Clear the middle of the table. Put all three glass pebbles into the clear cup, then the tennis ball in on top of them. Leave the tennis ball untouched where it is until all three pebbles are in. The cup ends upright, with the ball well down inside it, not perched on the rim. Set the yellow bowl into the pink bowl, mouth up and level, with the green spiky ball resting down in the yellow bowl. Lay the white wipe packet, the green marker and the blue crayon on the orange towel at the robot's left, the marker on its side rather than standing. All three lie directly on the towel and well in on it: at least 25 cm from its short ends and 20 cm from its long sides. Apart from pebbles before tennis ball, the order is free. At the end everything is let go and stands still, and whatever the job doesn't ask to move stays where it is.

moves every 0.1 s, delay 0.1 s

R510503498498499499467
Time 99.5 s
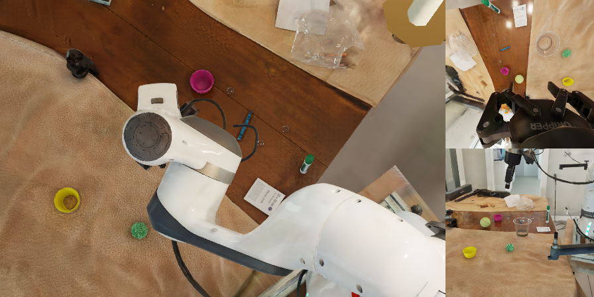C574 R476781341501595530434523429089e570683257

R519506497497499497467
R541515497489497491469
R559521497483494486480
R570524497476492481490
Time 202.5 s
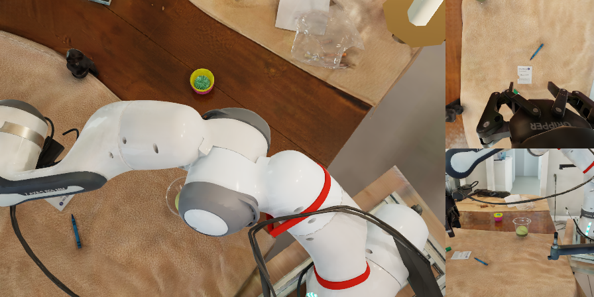C574 R400821328515598488443499418089e503726309

R500501502
hold
hold
hold
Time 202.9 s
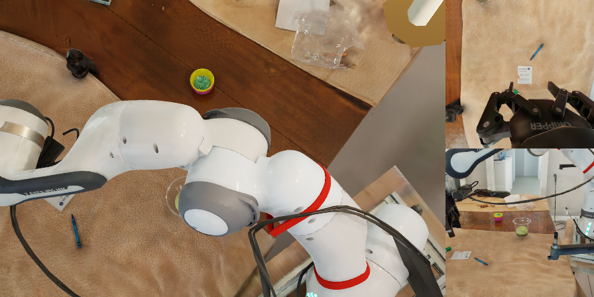C574 R400821328515598488443499418089e503726309

hold
hold
hold
hold
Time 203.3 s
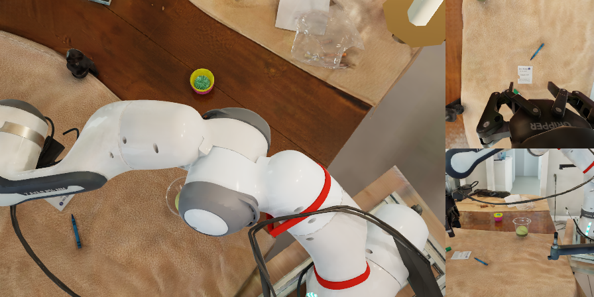C574 R400821328516598488443499418089e503726309

hold
hold
hold
hold
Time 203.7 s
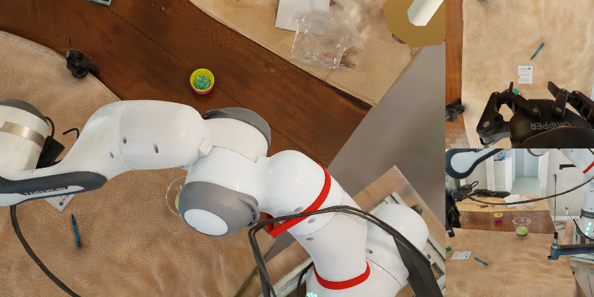C574 R400821328516598488443499418089e503726309

done
